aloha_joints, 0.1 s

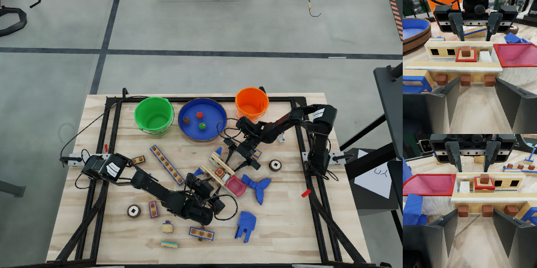R joints -27 111 35 18 -60 -54, 15 -109 32, -64 65 -42, 70 71 2, 45. L joints -23 130 75 1 -58 -48, -61 -34 35, 65 -63 -43, -70 -71 -2, 45. Camera -297 9 1021, 43 1 -90, -1 -100 -2
[-0.409, 2.275, 1.313, 0.022, -1.019, -0.838, 0.57, -0.469, 1.930, 0.614, 0.310, -1.051, -0.949, 0.57]

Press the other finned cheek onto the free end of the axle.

[-0.409, 2.275, 1.313, 0.022, -1.019, -0.838, 0.36, -0.454, 1.932, 0.612, 0.339, -1.041, -0.923, 0.36]
